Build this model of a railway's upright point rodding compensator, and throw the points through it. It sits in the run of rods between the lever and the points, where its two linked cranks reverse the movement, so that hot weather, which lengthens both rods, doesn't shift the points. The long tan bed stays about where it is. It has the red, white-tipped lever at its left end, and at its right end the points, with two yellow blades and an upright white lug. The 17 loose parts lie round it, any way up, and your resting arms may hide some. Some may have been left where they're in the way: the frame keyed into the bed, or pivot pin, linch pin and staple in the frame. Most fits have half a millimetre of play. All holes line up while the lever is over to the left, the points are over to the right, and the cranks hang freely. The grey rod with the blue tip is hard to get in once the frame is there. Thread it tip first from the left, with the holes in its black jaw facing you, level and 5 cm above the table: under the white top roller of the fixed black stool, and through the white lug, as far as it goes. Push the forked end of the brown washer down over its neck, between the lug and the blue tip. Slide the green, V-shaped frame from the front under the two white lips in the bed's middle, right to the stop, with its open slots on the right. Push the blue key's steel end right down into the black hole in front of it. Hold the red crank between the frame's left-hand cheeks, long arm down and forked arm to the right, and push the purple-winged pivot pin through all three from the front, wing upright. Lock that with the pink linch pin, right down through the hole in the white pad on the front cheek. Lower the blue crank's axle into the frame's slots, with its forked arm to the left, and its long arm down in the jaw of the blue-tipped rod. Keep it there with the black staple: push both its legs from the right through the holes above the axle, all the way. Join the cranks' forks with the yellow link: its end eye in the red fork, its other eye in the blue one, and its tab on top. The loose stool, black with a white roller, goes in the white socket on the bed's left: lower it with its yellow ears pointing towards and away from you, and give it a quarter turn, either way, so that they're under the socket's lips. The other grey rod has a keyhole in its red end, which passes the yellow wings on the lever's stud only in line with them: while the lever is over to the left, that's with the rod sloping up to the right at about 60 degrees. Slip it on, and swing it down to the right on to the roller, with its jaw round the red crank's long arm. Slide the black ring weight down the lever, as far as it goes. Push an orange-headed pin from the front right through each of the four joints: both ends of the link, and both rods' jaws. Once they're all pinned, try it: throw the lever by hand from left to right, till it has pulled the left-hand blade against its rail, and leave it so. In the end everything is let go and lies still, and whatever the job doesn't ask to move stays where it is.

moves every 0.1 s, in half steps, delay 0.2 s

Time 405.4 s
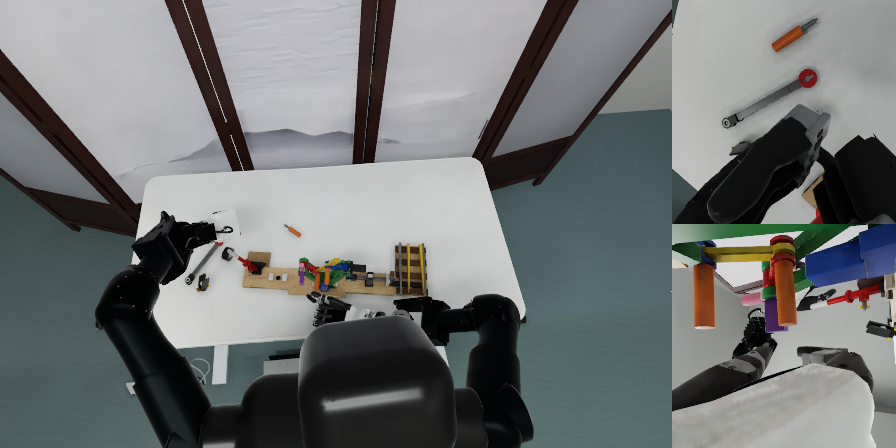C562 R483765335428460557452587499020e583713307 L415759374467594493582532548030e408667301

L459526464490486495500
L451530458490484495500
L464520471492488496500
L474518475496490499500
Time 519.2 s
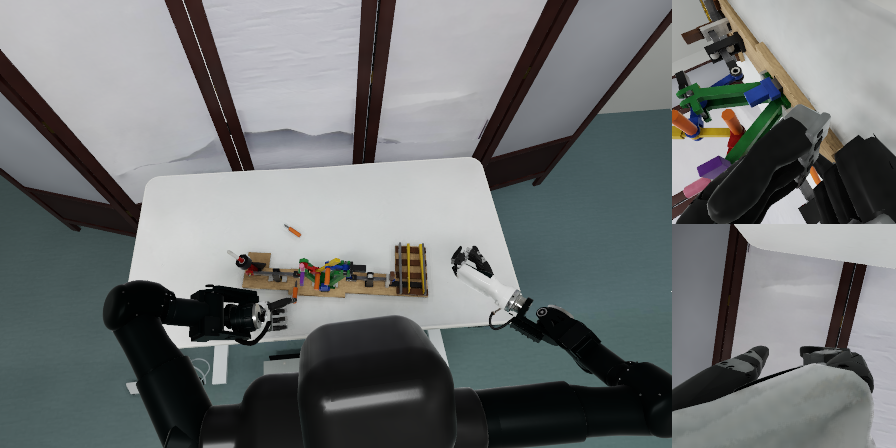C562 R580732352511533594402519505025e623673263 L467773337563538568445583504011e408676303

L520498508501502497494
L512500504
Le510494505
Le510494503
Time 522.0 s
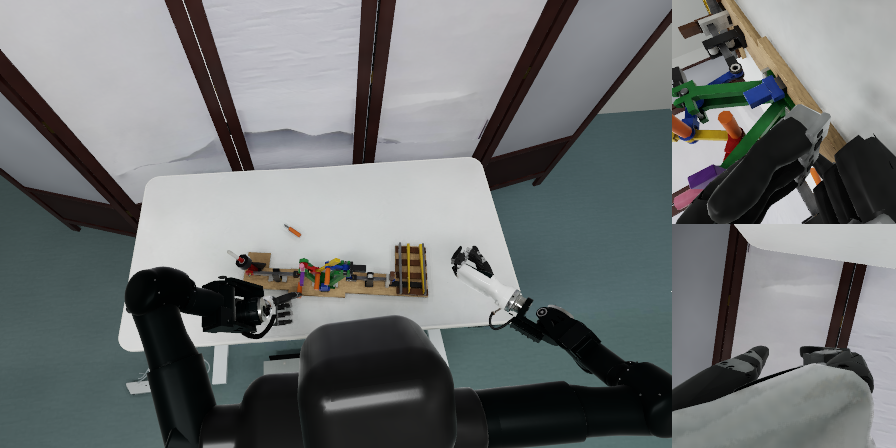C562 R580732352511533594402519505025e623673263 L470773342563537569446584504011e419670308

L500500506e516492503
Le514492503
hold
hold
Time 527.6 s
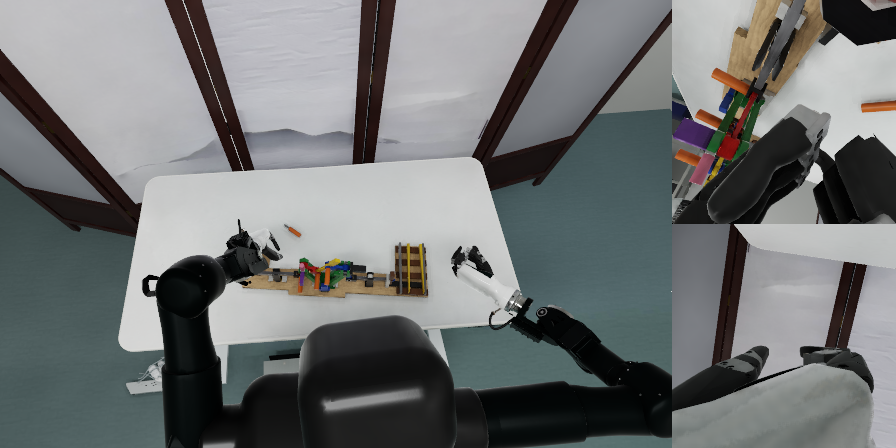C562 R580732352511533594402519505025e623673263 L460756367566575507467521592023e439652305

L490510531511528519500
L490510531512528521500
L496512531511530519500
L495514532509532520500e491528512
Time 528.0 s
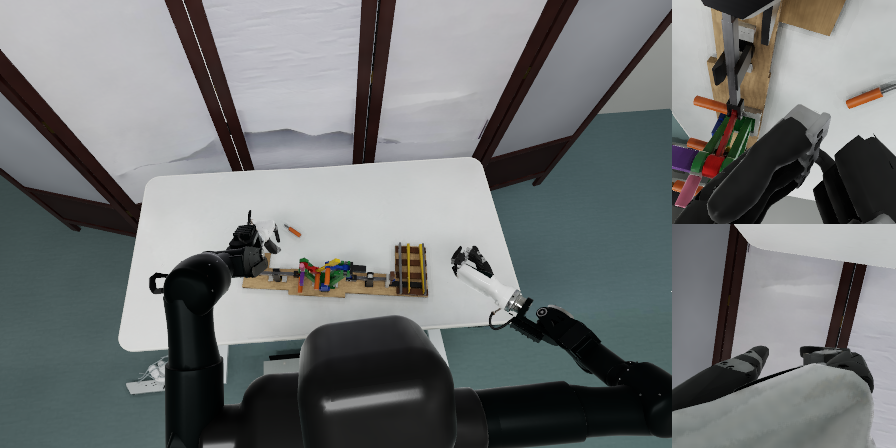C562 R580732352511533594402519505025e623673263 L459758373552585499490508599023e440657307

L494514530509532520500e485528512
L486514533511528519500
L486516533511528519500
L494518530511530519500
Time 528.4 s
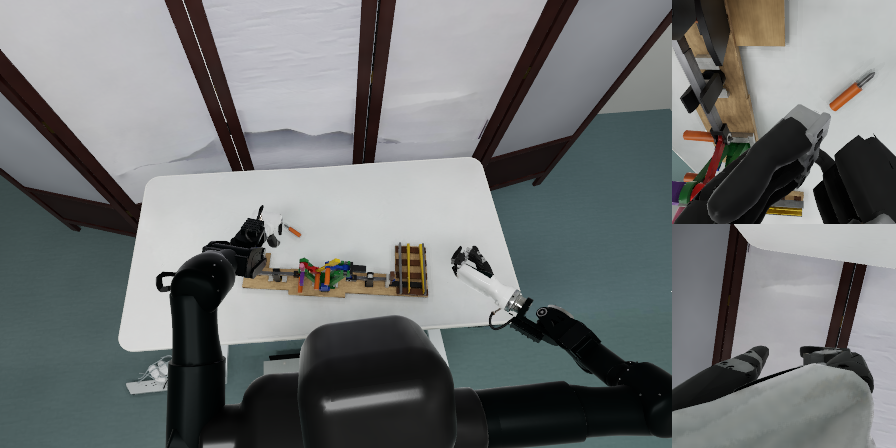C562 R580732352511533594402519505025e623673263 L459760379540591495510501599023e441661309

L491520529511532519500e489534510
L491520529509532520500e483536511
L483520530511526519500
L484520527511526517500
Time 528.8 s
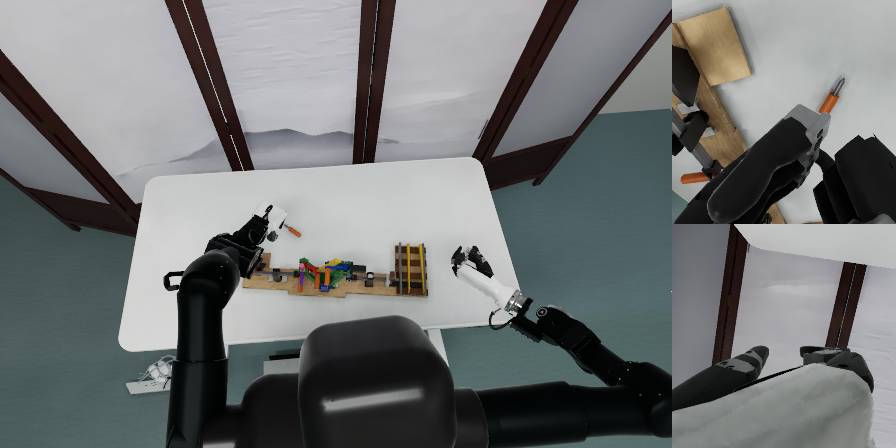C562 R580732352511533594402519505026e623673263 L458763385525597495534496594023e441667311

L490522521508526516500
L491518516507518512500
L493516511503514509500e482524502
L495514508503512508500e477520502
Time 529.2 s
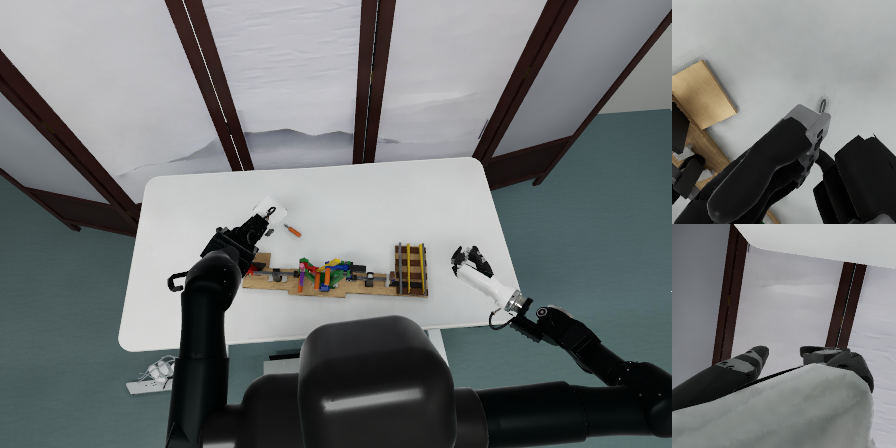C562 R580732352511533594402519505026e623673263 L455766390512599499551494586023e440673312

L485510512504506505500
L487512511505508507500
L491512510505510507500
L494512507502510506500
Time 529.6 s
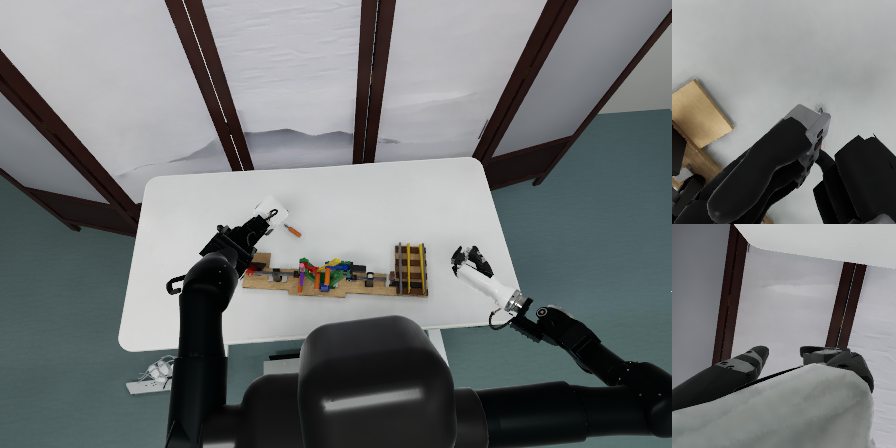C562 R580732352511533594402519505026e623673263 L454769392507600501559495581023e438677313

L497508503
L498504501e489504500
Le491502499
L494502500
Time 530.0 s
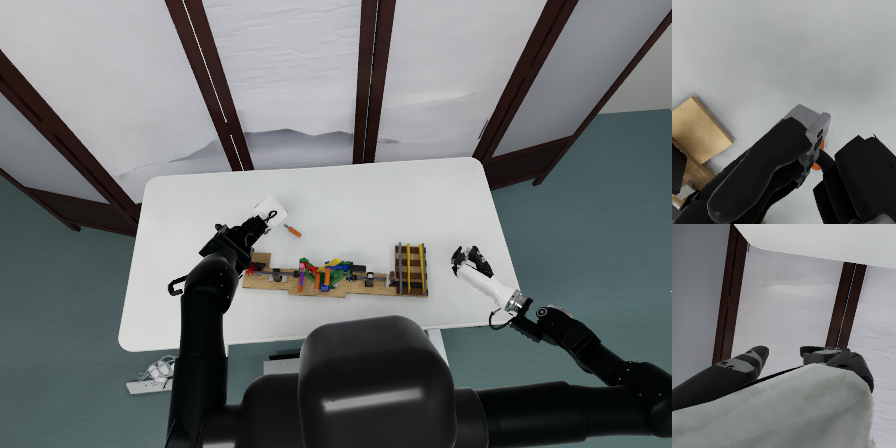C562 R580732352511533594402519505026e623673263 L453770392504600502564496577023e437680313

L496502499
L496502499
hold
hold
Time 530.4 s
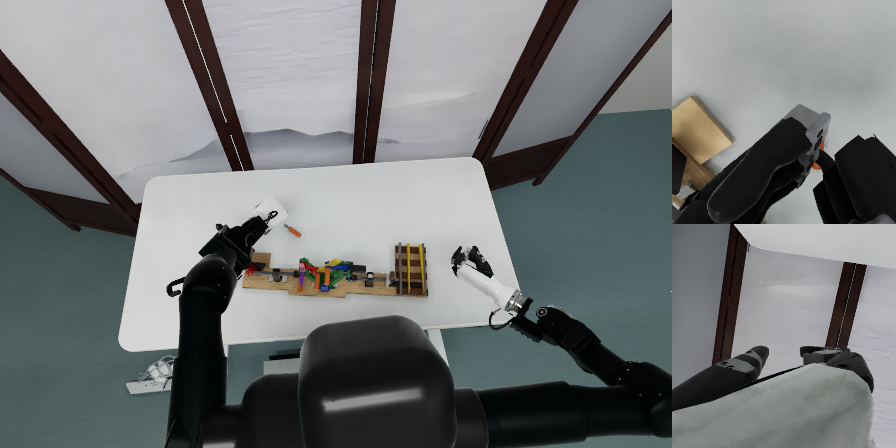C562 R580732352511533594402519505026e623673263 L453770393504600502563496577023e437680313

L520510501
L541522502500498500500
L559530499
L561530499
L556528501500500500500
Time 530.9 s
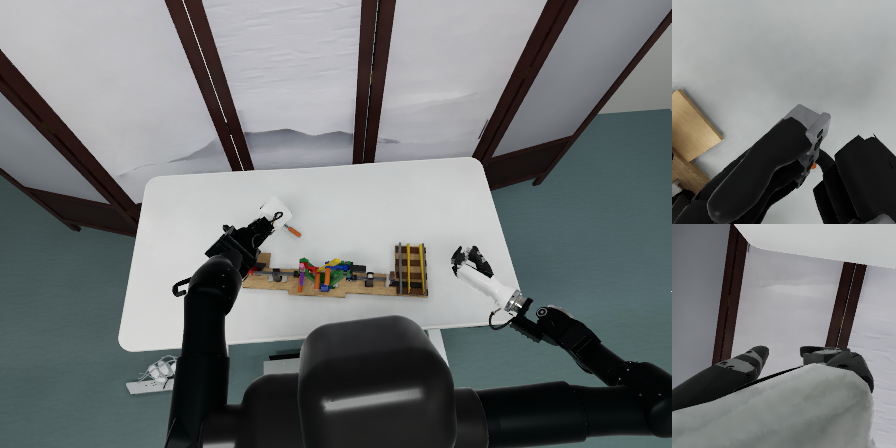C562 R580732352511533594402519505026e623673263 L458774393503600503562496578023e440684313

L549524499e510534498
L540520498e501528497
L515512501
L506512500
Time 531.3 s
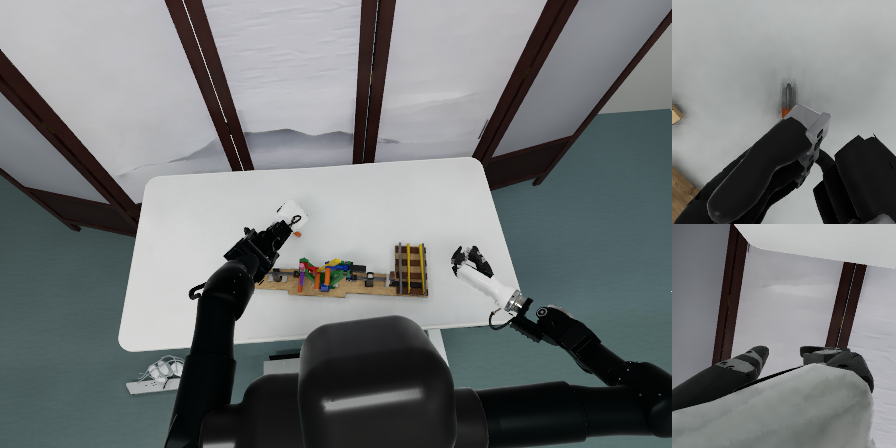C562 R580732352511533594402519505026e623673263 L467778393503600503562496578023e443689313

L506518498
L505514496
L503514497
L504514499
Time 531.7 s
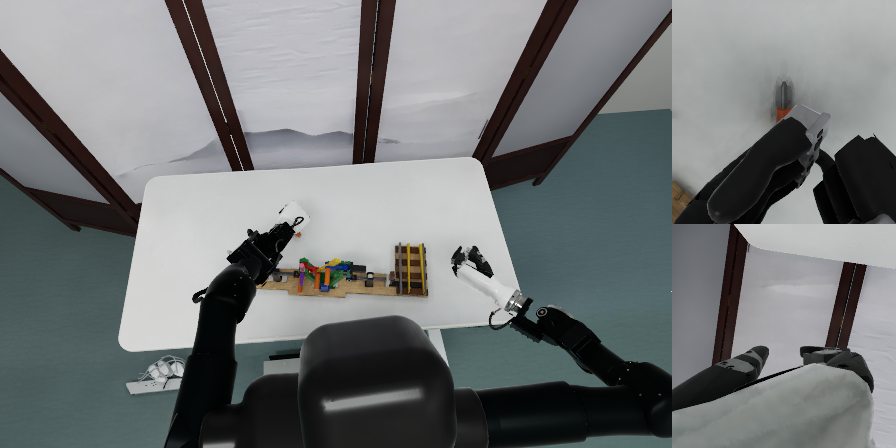C562 R580732352511533594402519505026e623673263 L468781393504600503562496579023e444693312

L503516497
L503514497e490522495
L502514499e490524495
L494516500
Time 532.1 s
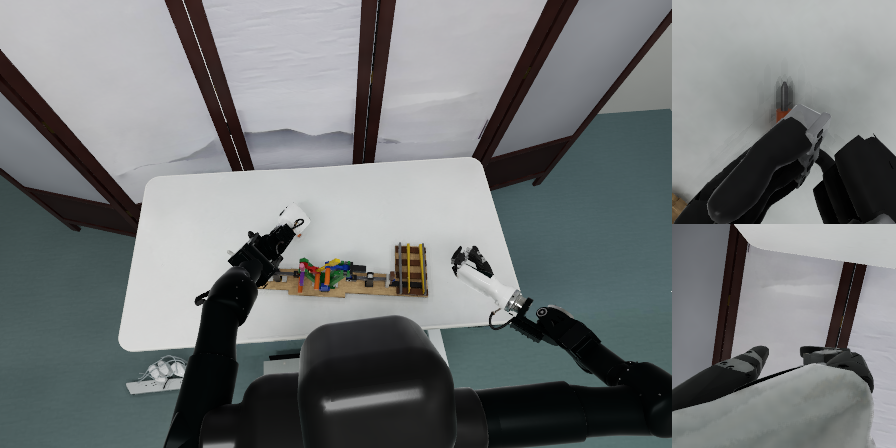C562 R580732352511533594402519505026e623673263 L469783393503600503562496578023e444696312

L497510499
L504504499
hold
hold
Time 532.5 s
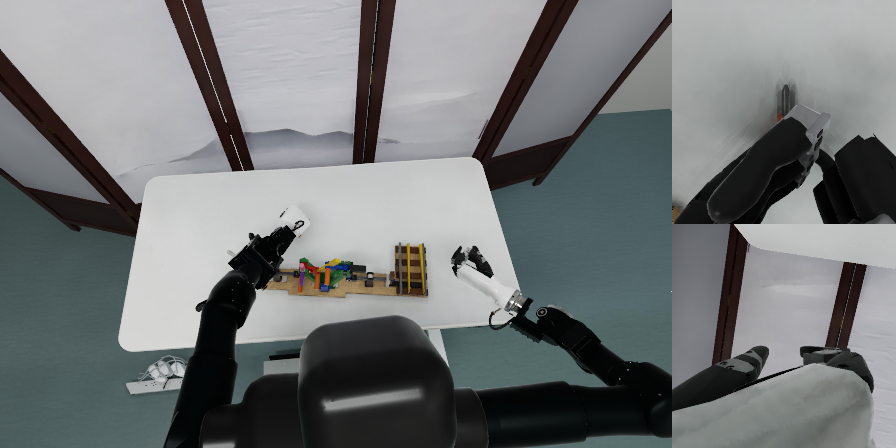C562 R580732352511533594402519505026e623673263 L468785394503600503562496579023e443699311

L504500499
L504500499
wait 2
L502500499500498500474
L502500499500498500474
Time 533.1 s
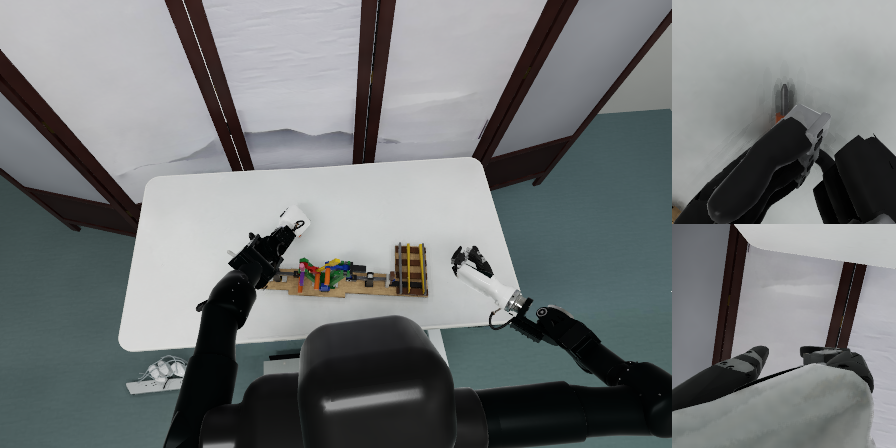C562 R580732352511533594402519505026e623673263 L468785394503600503562496578023e443699311

L503498501500500500493
L501498502500500500494
L499498503500500500494
hold
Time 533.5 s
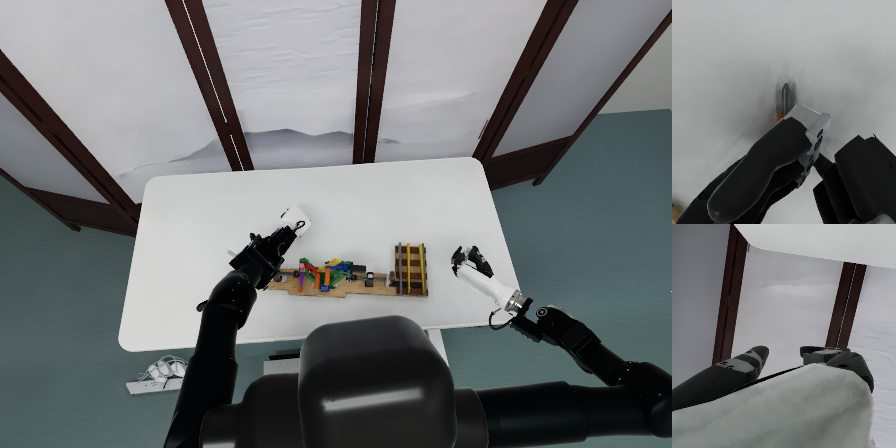C562 R580732352511533594402519505026e623673263 L469785393503600502562496579012e443699311

hold
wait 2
L499484498
L499466498
L496450506
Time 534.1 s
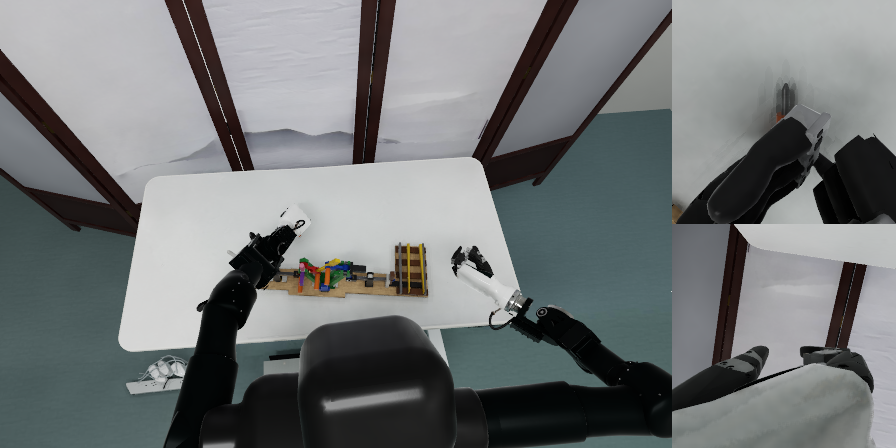C562 R580732352511533594402519505026e623673263 L469785392503600501562497579012e443697312

L497446510
L498466507
L496484506e487492500
L496498501e487502500
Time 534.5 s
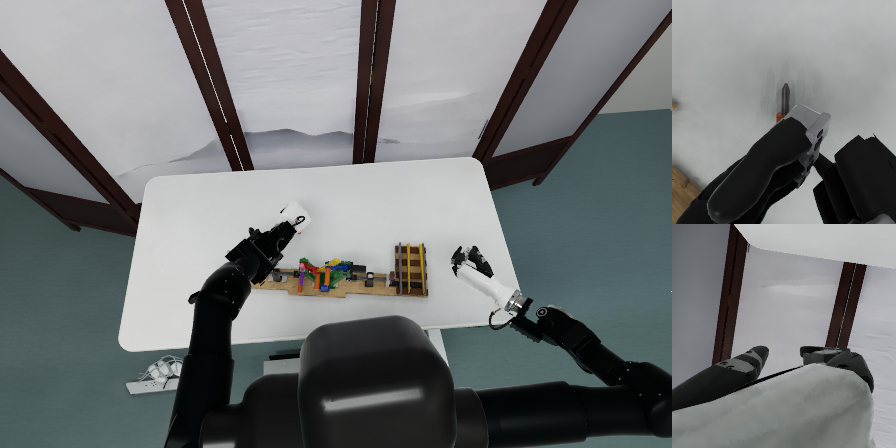C562 R580732352511533594402519505026e623673263 L469777393503600502562496578012e441690313

L492502501
L494502500
L494498502
hold
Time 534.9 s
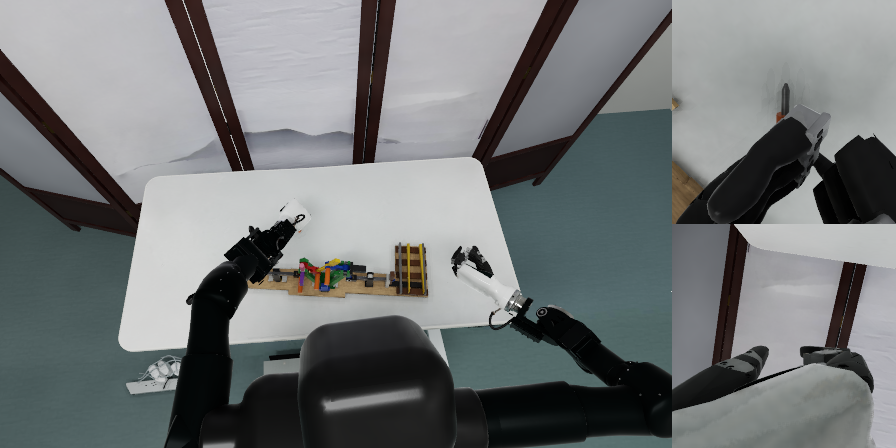C562 R580732352511533594402519505026e623673263 L469777393503600502562496579012e440689313

hold
hold
hold
L490474461500508500494
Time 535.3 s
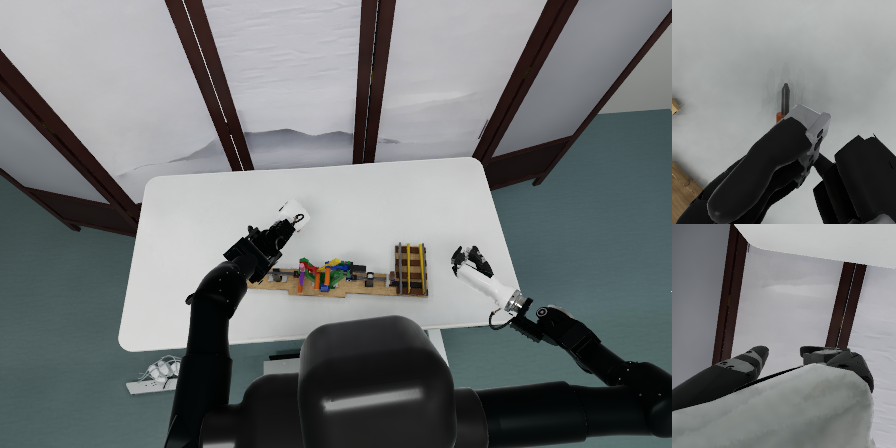C562 R580732352511533594402519505026e623673263 L468776393503600502562496579012e438687313

L479448425500516500494
L470440424502516499494
L474450439502514499494
L478466440500514500494e449448478
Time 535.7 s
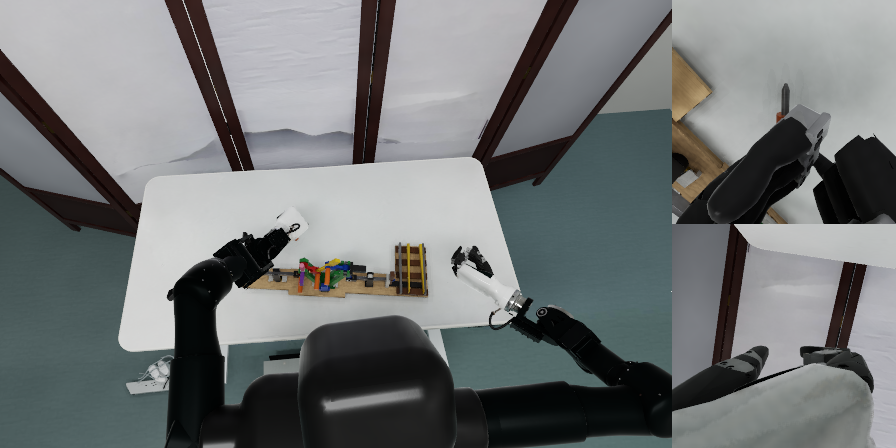C562 R580732352511533594402519505026e623673263 L467772383504600501568497573012e433678312

L484476463502508499494e462470484
L483482459501508497494
L483484442500514500494
L480482435500514500494
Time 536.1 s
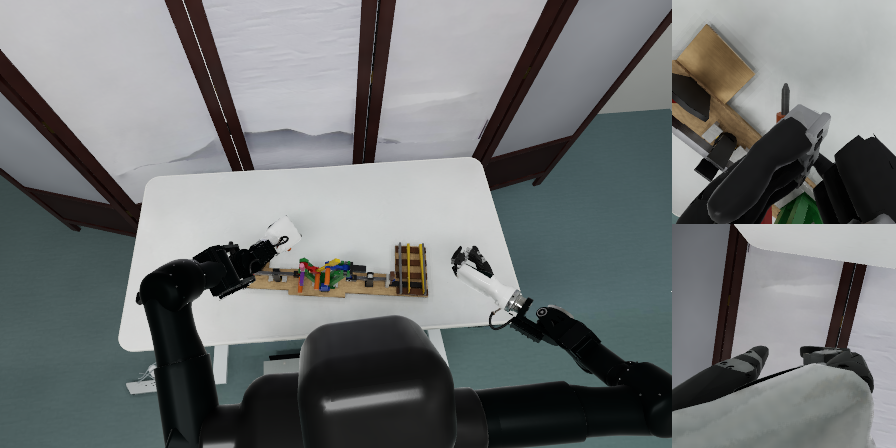C562 R580732352511533594402519505026e623673263 L463765370504600502575496566012e424666308

L487484460502510499494
L489490457500510500494
L487496441501516502494
L485496431500518500494e454488474
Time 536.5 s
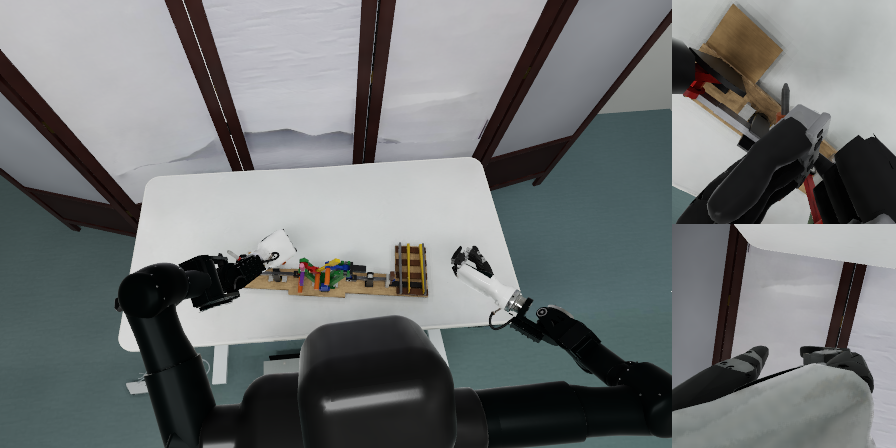C562 R580732352511533594402519505026e623673263 L460763360504600501581496559012e419661305

L490496457500510500494e458498479
L491504459499508498494
L495514440500516500494
L493520428498516501494
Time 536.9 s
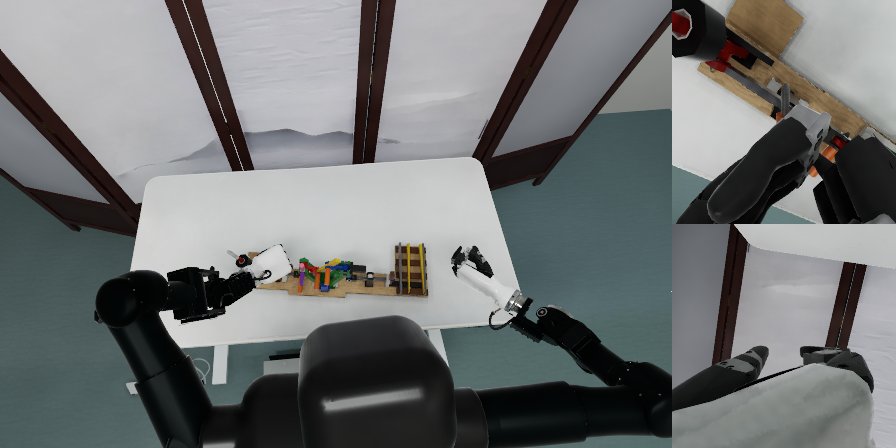C562 R580732352511533594402519505026e623673263 L458763349504600501587496549012e413659301

L495512453499510498494e467512486
L501518457499510498494e466522489
L503530445498514501494
L509538433498516501494
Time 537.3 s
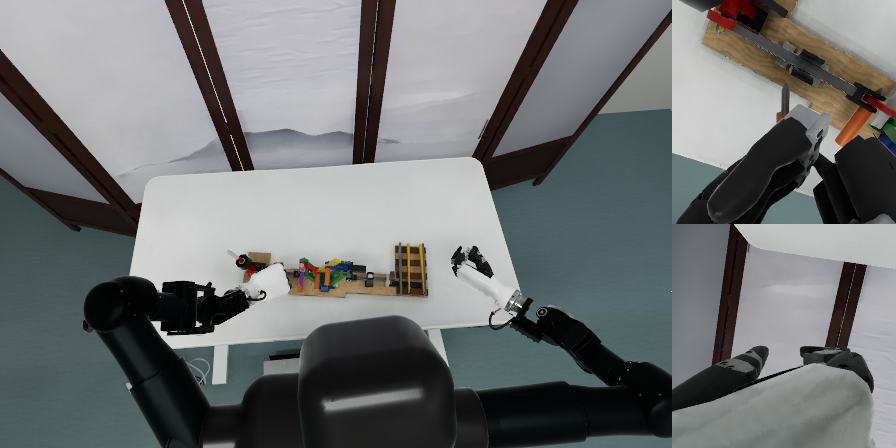C562 R580732352511533594402519505026e623673263 L458765337504600502592496539012e408661299

L504526454498510501494e476526494
L511532460496506499494e480538499
L515538465
L518542462498502501494
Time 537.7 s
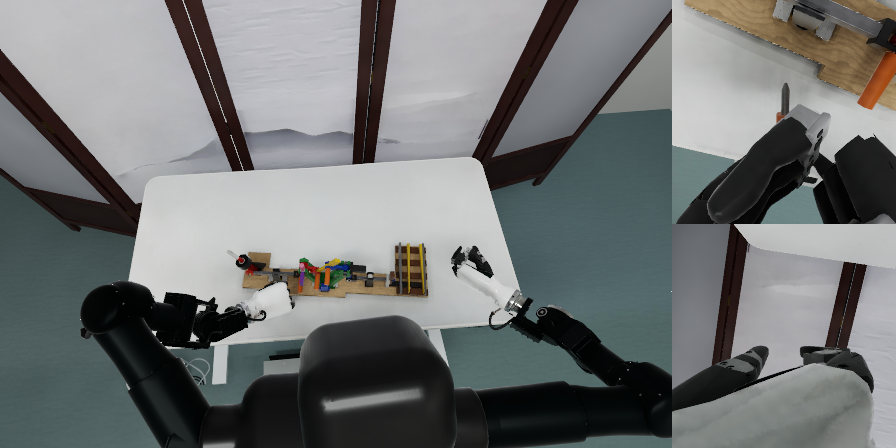C562 R580732352511533594402519505026e623673263 L460771327504600501595496530012e405667299

L519534465
L516526473497504499494e489536500
L509522484e483532494
L494526496
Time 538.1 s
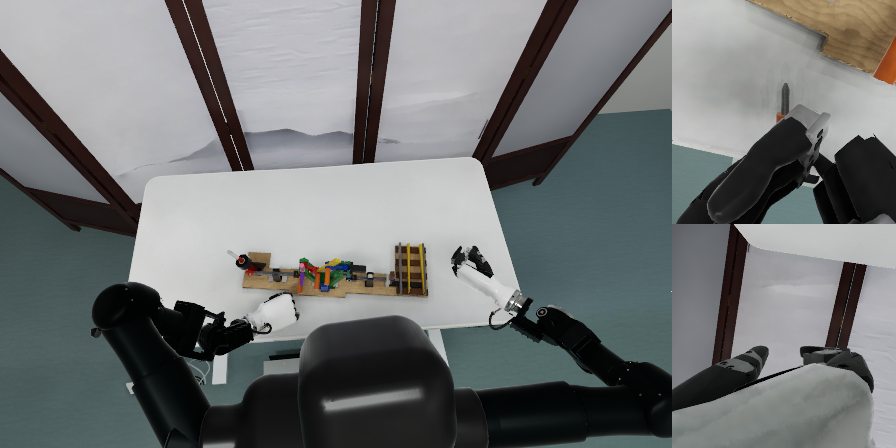C562 R580732352511533594402519505026e623673263 L464778321505600501596495527012e404674301

L495522498
L501518497
L504514499
L502514499e489522493
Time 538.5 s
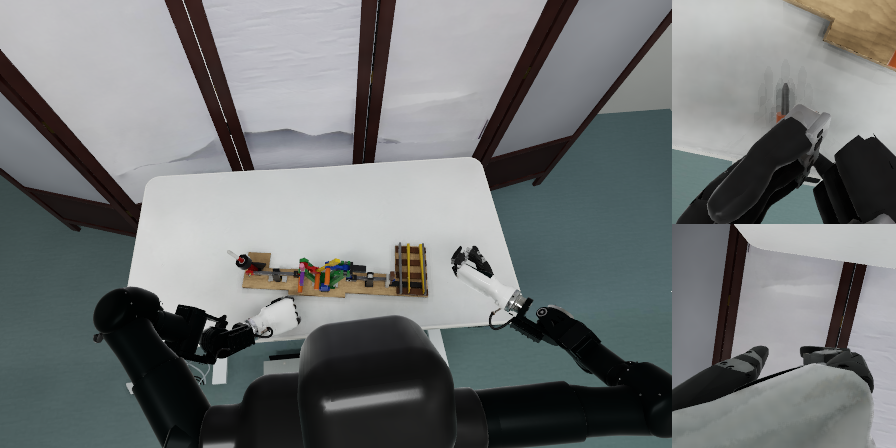C562 R580732352511533594402519505026e623673263 L463781320504600500596496528012e403678300

L502516499e486524492
L494520496
L497512497
hold
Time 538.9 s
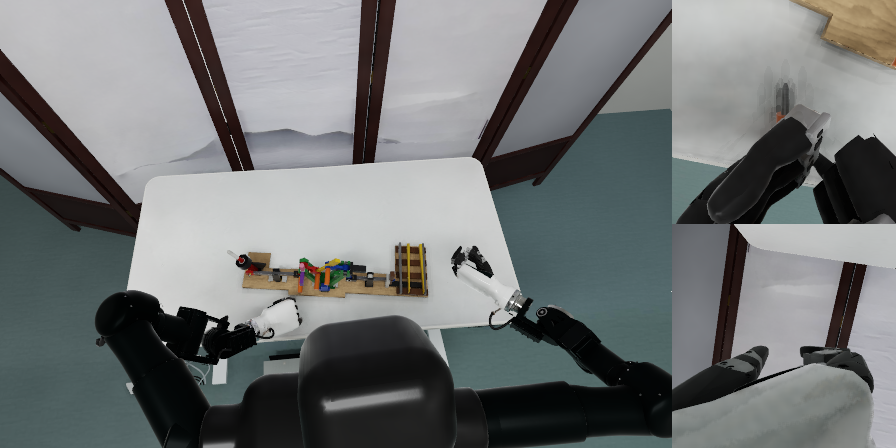C562 R580732352511533594402519505026e623673263 L463784320504600500596496528012e402682300

hold
hold
L502500499500500500521
L502500499500500500521
L500500500500500500510
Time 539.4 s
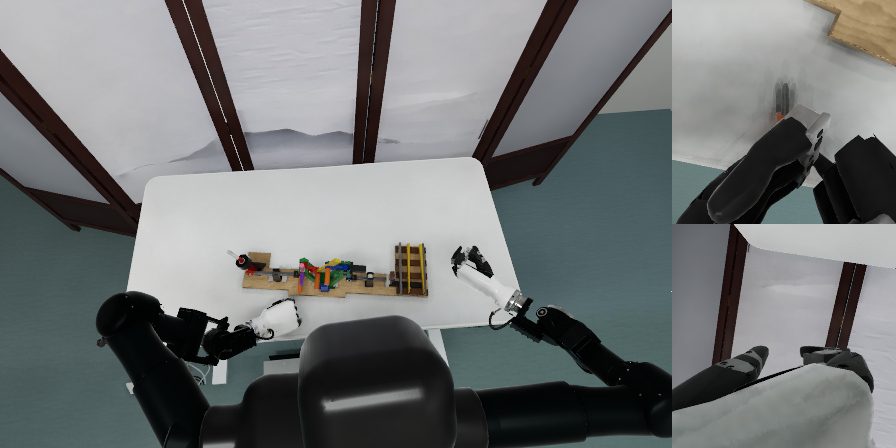C562 R580732352511533594402519505026e623673263 L463785320504600500596496528012e402683300

hold
hold
hold
hold
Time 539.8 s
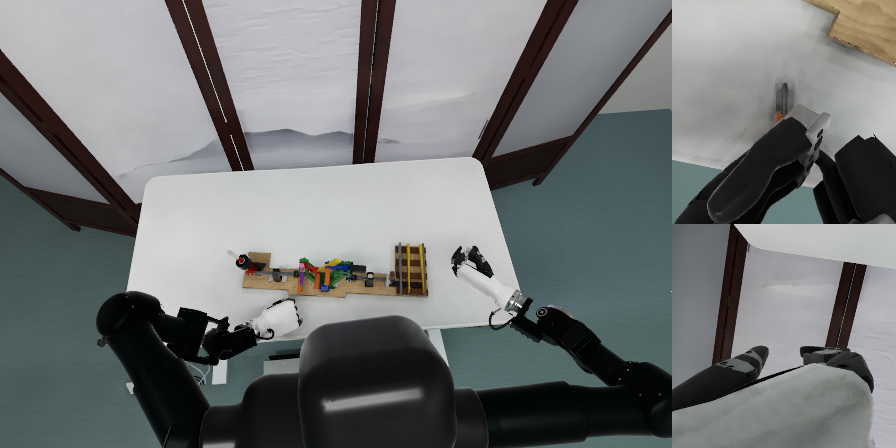C562 R580732352511533594402519505026e623673263 L463785320504600500596496528021e402682299

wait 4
L499490503
L498480505
L496460512
L493446515
L489458517493486494505
L487476516486474486505
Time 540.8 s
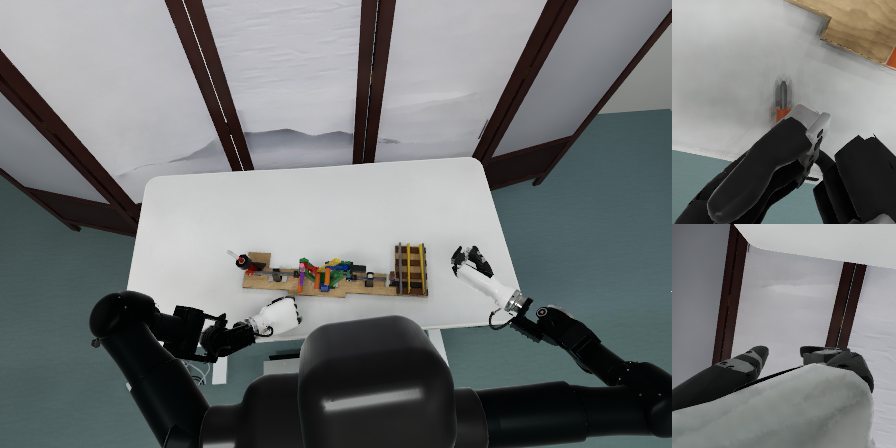C562 R580732352511533594402519505026e623673263 L463780321505600499596496528021e400679298

L491488510484470485500e474504475
L491494505482468485500e475510477
L490500497479468484500
L495498498479470484500
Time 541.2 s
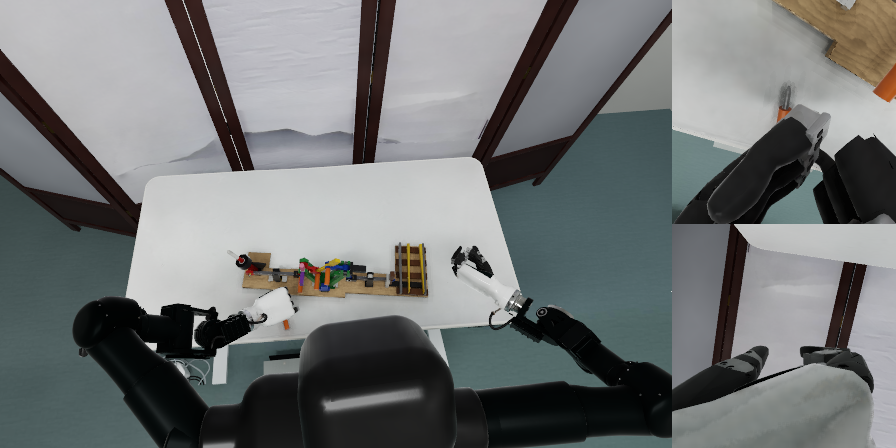C562 R580732352511533594402519505026e623673263 L462774323515598491589491545023e397675294

L497498499479470484500
L498498501481470483500
L497498499481472483500
L497498499479472484500
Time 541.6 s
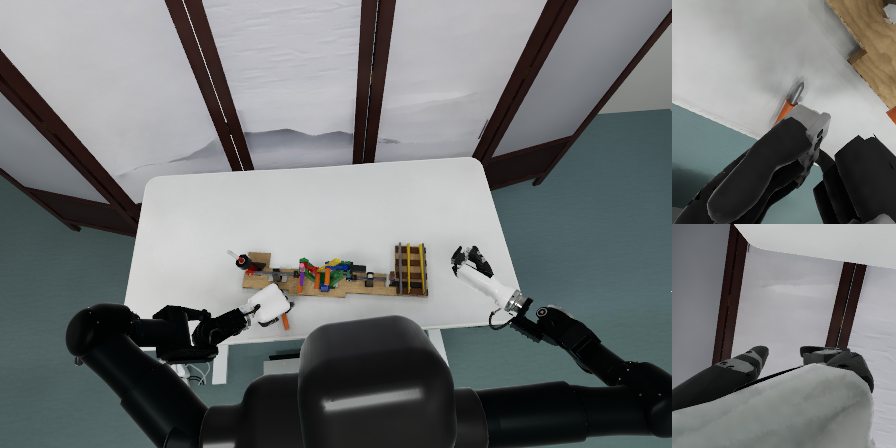C562 R580732352511533594402519505026e623673263 L462774323530594481575490565023e394677292

L498498501479470484500
L501498502481470483500
L500498500481470483500
L500496500481470483500
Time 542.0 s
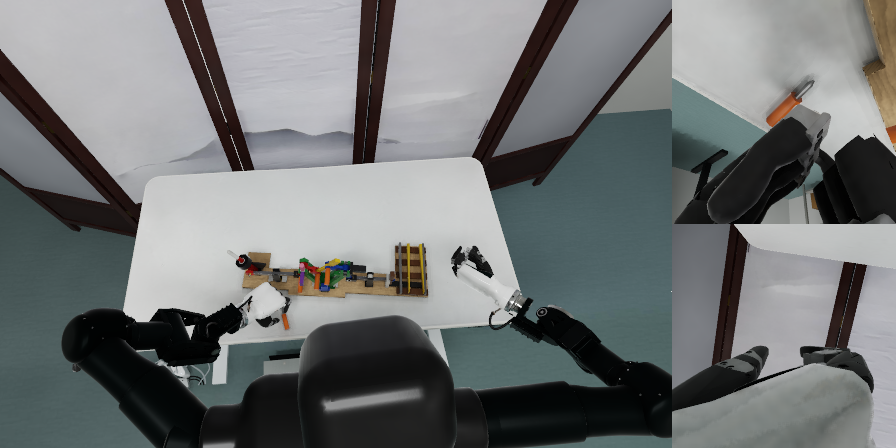C562 R580732352511533594402519505026e623673263 L462773323545586475558492581023e392678290

L502496499480472482500
L502496499480472482500e484516480
L499498503479470482500e484516480
L497500497477470483500
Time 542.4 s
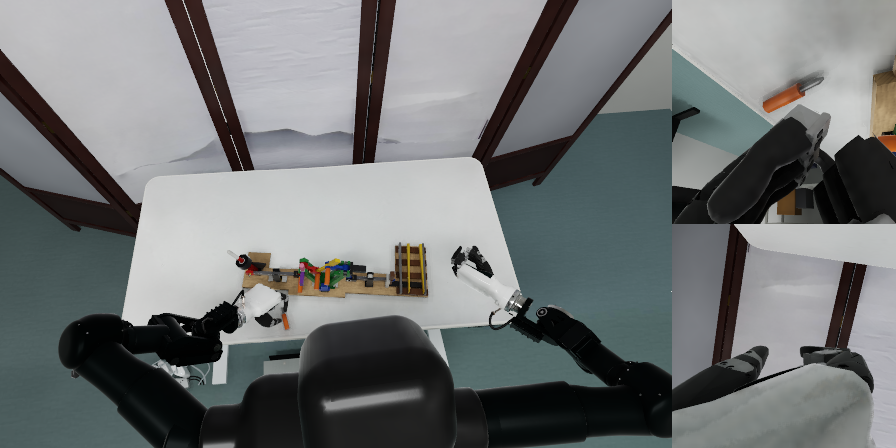C562 R580732352511533594402519505026e623673263 L464771325563573476537499593023e390680287

L499500498479472484500
L502498499480472482500
L504496499480472482500
L500498500479472482500
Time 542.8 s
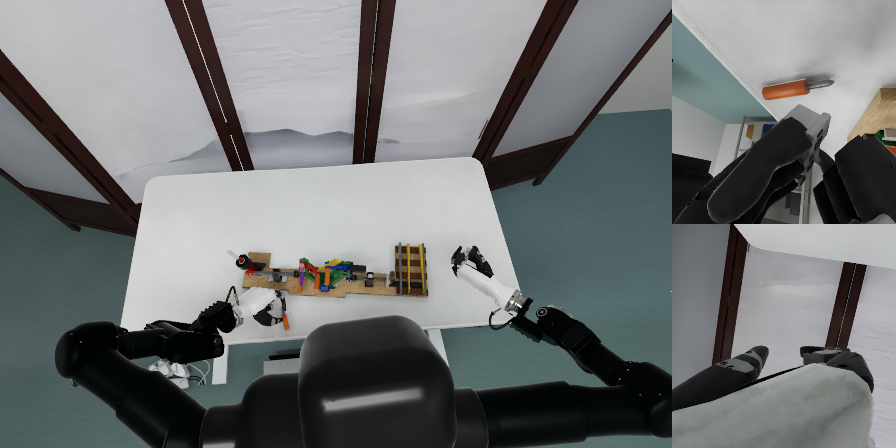C562 R580732352511533594402519505026e623673263 L463770325575562479519510598023e388682284

L502496499479474482500
L499498498479474482500
L502498499479472482500
L501500497477472483500
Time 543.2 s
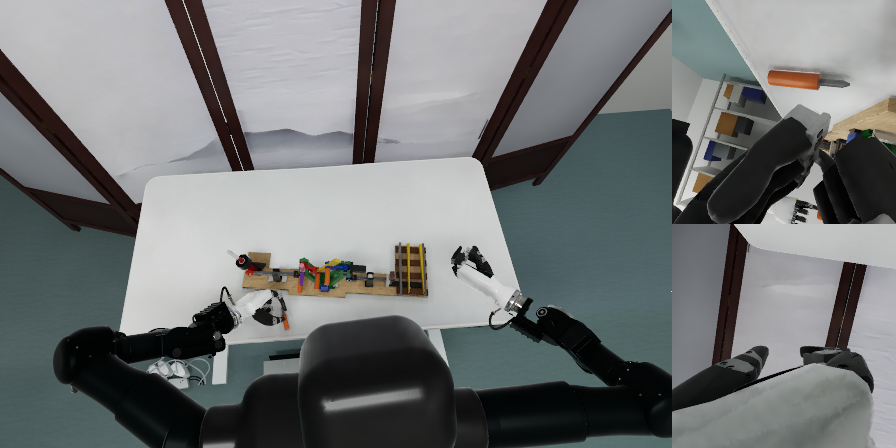C562 R580732352511533594402519505026e623673263 L464769326587548487502523597023e387684282

L503498497478474480500
L503498497478474480500
L501500497477474483500
L503498497477474483500
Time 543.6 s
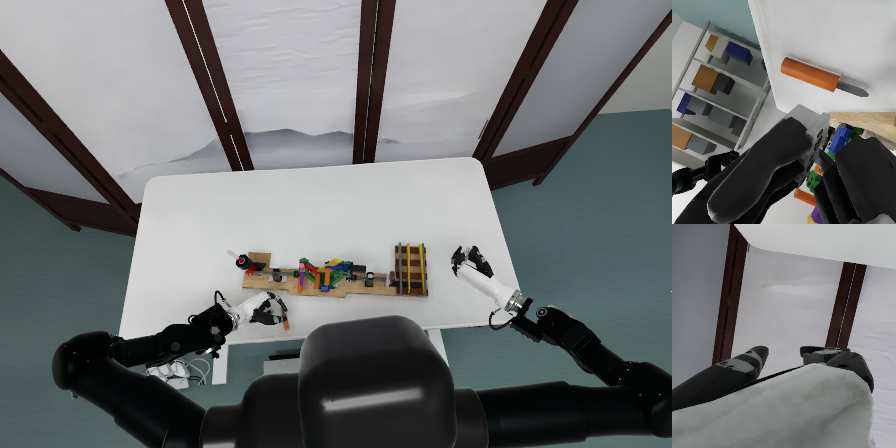C562 R580732352511533594402519505026e623673263 L465768326594534498487540591023e385686280

L505498496476474481500e491516482
L504498494477476479500e493518481
L503504490475476479500
L502500495476476481500
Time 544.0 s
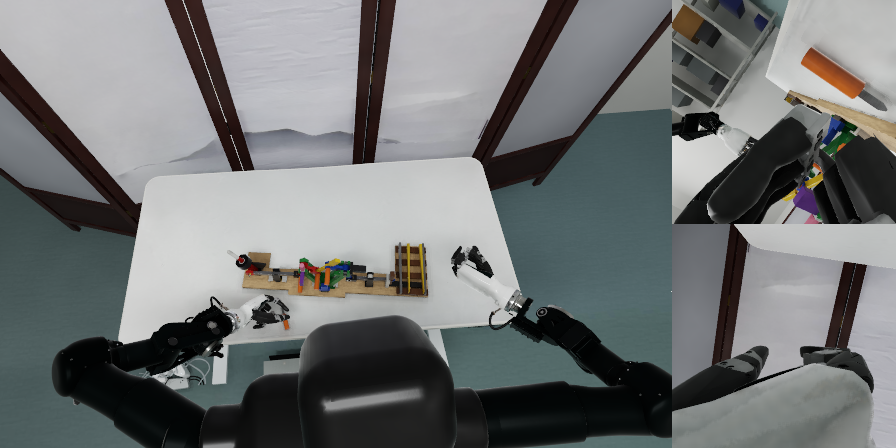C562 R580732352511533594402519505026e623673263 L466768326597520513477559577023e384689278

L507498495476476481500
L507498495476476481500
L508496493475478479500
L510494492475478479500
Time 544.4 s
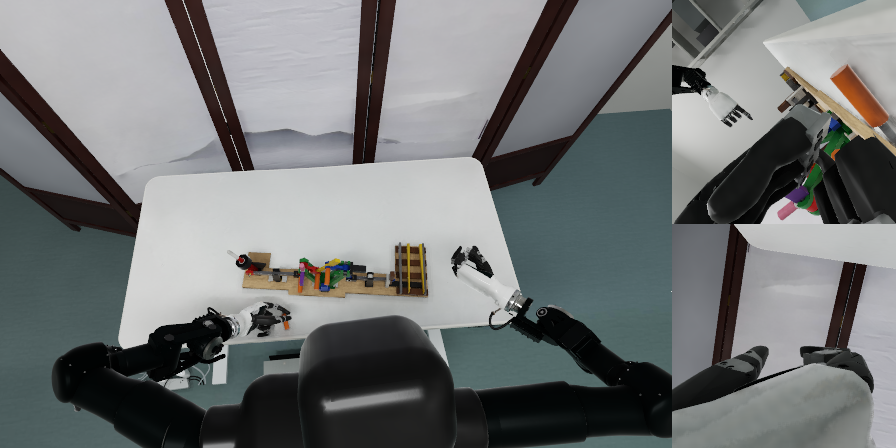C562 R580732352511533594402519505026e623673263 L466768326595510529474575561023e384691276

L507496495475478479500
L509496495475478479500
L508496497475478479500
L511494494475478479500
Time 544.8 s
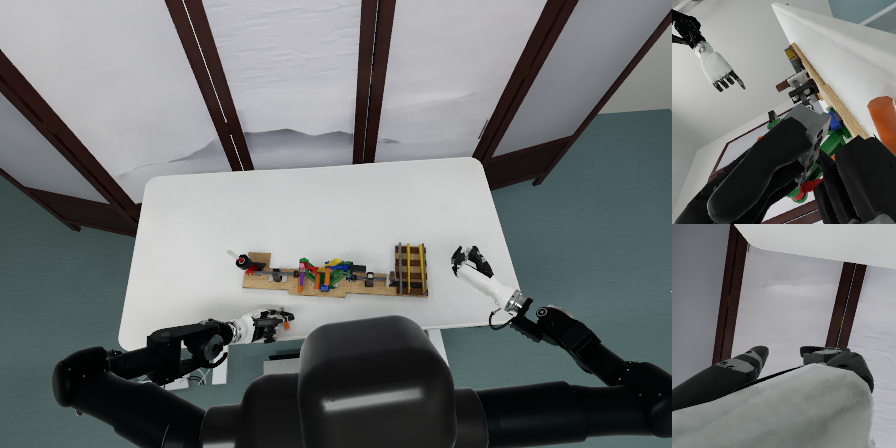C562 R580732352511533594402519505026e623673263 L468767325590502543479589541023e383693274

L511494494477478479500
L512494493477480477500
L513492495475480477500
L512492498475480477500
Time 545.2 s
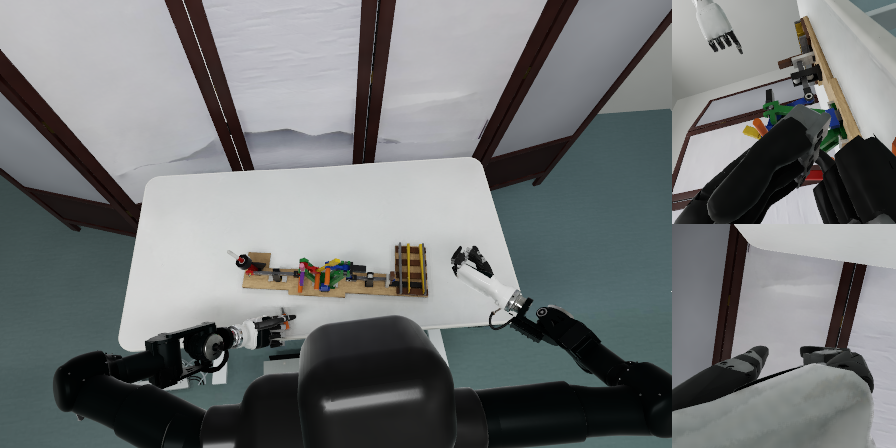C562 R580732352511533594402519505026e623673263 L469766324582496557489597522023e383695272

L513492495477480477500e498520484
L513492495477480477500e498522482
L512496491474480475500
L511492494474480475500
